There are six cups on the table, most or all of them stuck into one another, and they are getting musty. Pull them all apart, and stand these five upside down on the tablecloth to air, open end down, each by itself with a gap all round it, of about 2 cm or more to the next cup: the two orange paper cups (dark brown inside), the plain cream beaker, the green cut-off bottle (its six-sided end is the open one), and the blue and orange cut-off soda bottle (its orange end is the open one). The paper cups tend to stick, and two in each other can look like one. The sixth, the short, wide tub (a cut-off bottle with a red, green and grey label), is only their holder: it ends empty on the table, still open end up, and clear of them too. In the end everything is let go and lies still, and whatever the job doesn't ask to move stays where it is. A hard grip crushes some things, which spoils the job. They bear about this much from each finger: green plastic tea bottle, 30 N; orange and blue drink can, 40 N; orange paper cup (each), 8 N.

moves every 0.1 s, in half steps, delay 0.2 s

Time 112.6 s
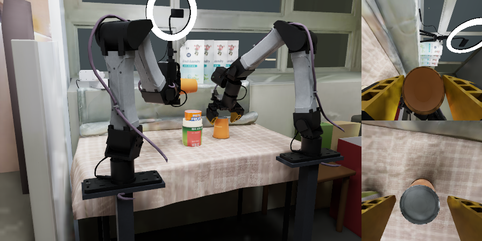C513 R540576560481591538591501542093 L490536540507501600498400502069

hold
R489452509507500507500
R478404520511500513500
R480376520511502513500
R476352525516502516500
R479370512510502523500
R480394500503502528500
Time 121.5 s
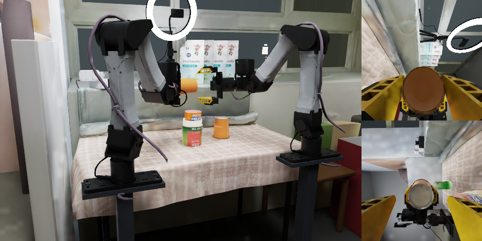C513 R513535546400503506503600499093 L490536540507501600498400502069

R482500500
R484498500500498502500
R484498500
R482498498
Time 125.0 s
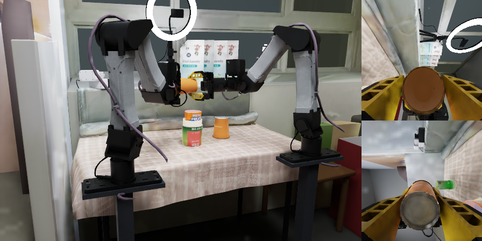C513 R505535544400503501503600499057 L490536540507501600498400501069

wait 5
L500500500500500502525
L500500500500500502525
L498500500500500502513
R504500502
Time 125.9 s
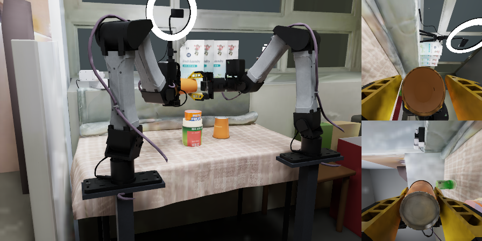C513 R504535543400503501503600499057 L490536540507501600498400501092

R504500502
R502500502
R514506501 L480506486496502504500
R524510500498502498500 L459512474493502507500
R544516497497502492500 L450510467485506514500
R562522494499502486500 L454504467480510520500
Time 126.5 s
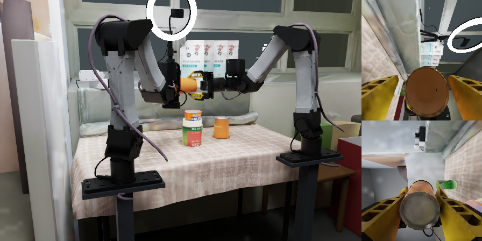C513 R505535543400502501502600499057 L489538539507504600500400504092

R581522488507500475500 L463500470476514525500
R588520475515496466500 L467496471477518527500
R564508475520494478500 L482482484490516519500
R562502475528492479500 L487462489494516519500
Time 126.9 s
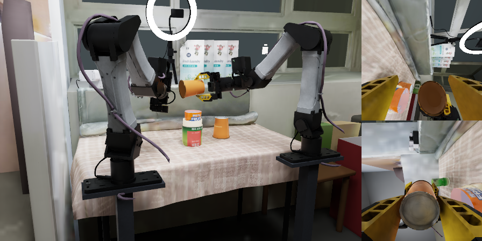C513 R514537542401514503514599496057 L479543534507523597512403523092

R572518474523494467500 L481464488488516521500
R559510484522494476500 L481464492494512517500
R544490493532492483500 L479458494494514519500
R542498498532494475500 L475468489486516524500
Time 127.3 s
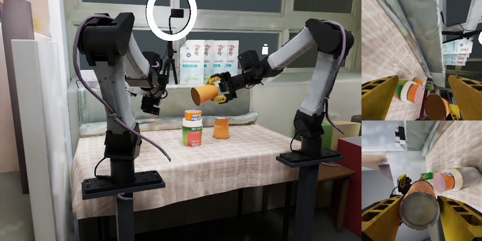C513 R525540536405532502532595500057 L475545530509539592524410535092

R544518499531496465500 L466470483483516528500
R541524508536496464500 L466466485485518530500
R539534512538498460500 L466466485485520530500
R541542508536498456500 L462470486483520532500
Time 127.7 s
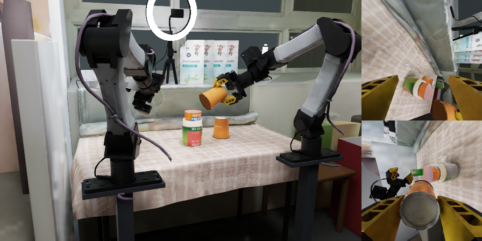C513 R533543532413550501549586512057 L469546526508557582539423550092

R539544508534498456500 L462476486479520534500
R537542504532496458500 L460482486477520535500
R539546504530498457500 L459490488477518535500
R542548502529500453500 L457492488477518535500
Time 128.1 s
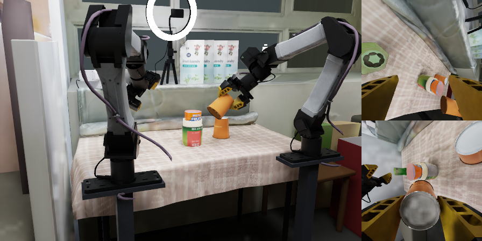C513 R539550531425566507566572523057 L463545522505570572553437557092

R544552501527500451500 L455492489475516535500
R546554501525502451500 L448492487476516537500
R546548501523504449500 L444494488474514539500
R546544499523504447500 L440496486474514541500
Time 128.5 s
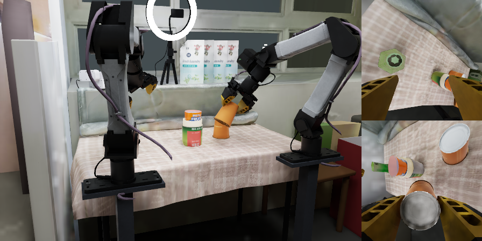C513 R543557529441580515579552534057 L458547518500582557567458561092

R542536502522504445500 L440496486472512541500
R539528508524506445500 L438496484472512541500
R532526515523506451500 L445506496480510536500
R526520519522508460500 L452514503485508530500
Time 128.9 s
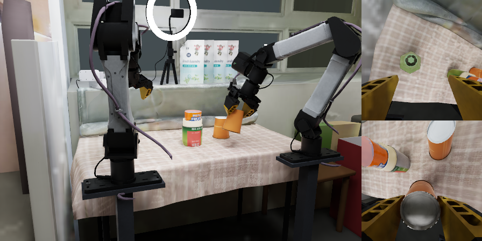C513 R549563526463590522588526541057 L451548514490591541578482560092

R520516518515510472500 L464512504490504521500
R514516517510510483500 L473512507495500515500
R508518515507510491500 L479512508501498510500
R505522512503508494500 L481514510503496508500
